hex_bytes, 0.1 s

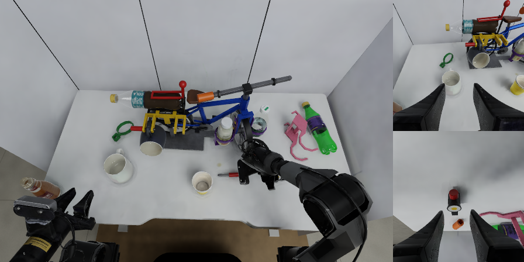R 260 780 264, 49 87 5, -7 -2 100, 37. L -295 558 134, 13 49 86, 99 -1 -14, 40. Camera 850, -1 87 49, 100 1 0

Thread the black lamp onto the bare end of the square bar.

8008008008008008009EF8008008008008008009A1
